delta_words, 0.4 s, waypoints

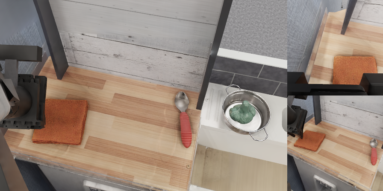R -228 575 330, 3 83 56, 100 0 -5, 34. Camera 603, 0 82 57, 100 0 0

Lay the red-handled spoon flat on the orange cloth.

R right 9 up 23 near 6 tipaway 0 close 1
